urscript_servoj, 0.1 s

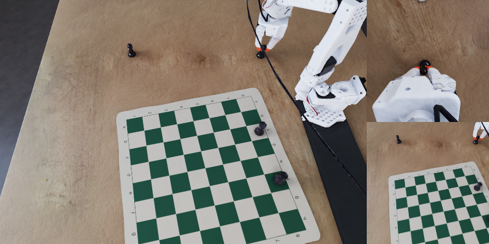R joints 66 5 19 66 49, 82 -178 32, -2 0 -100, 94 -35 -2, 12. Camera 293 285 493, 0 -48 -88, -100 5 -3
servoj([1.1586, 0.0936, 0.3349, 1.1526, 0.8477])
rq_move(229)

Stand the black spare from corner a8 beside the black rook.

servoj([1.1474, 0.1051, 0.3203, 1.1646, 0.8395])
rq_move(240)
